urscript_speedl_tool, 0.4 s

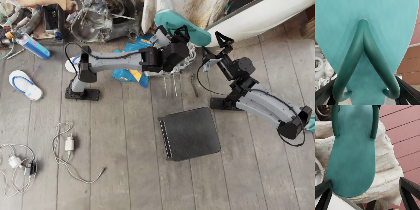R 241 615 409, -53 -8 84, 29 -95 9, 97. L 100 587 431, 34 21 92, 38 -92 7, 73. Camera 890, 0 98 19, 100 0 0

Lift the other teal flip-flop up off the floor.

speedl(in_tool([0.000, -0.022, 0.004, -0.02, -0.04, 0.07]), a=5) # right
rq_move(0) # right
speedl(in_tool([-0.008, -0.012, 0.004, 0.01, -0.01, 0.03]), a=5) # left
rq_move(172) # left
